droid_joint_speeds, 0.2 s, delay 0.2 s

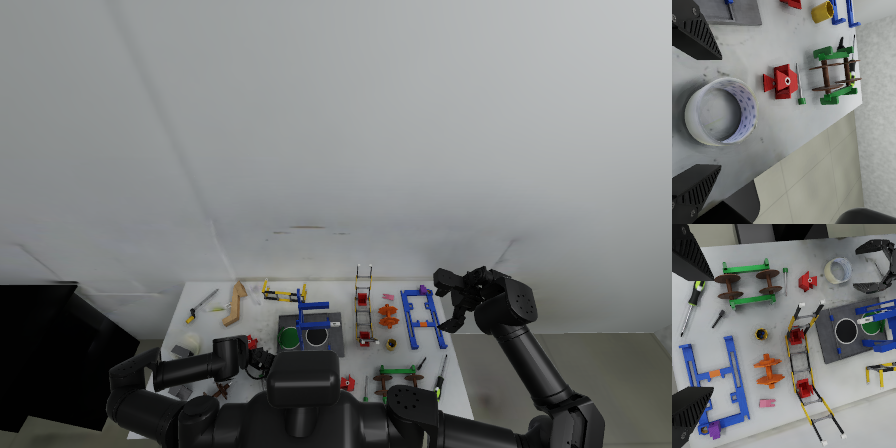R joints -61 -111 36 -123 -36 36 95, 307 -414 351, 5 27 -96, 98 -20 -1, 108. L joints 129 111 92 -137 29 20 -35, 166 12 51, -22 -73 -64, -96 28 0, 108. Camera -91 -56 1232, 67 -3 -74, -2 -100 2

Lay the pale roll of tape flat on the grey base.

[0.00, 0.00, 0.00, 0.00, 0.00, 0.00, 0.00, 0.00, 0.03, 0.07, -0.04, 0.01, -0.04, 0.03, 0.07, 0.00]
